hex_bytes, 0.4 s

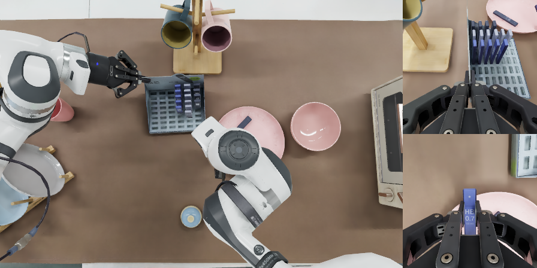R 50 786 31, -5 100 1, 6 0 100, 18. L -158 725 241, 77 64 1, 2 0 -100, 3. Camera 854, 0 99 12, 100 0 0

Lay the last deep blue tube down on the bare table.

8C57BC8027F37F3BA5FF3800800800800800800FF9
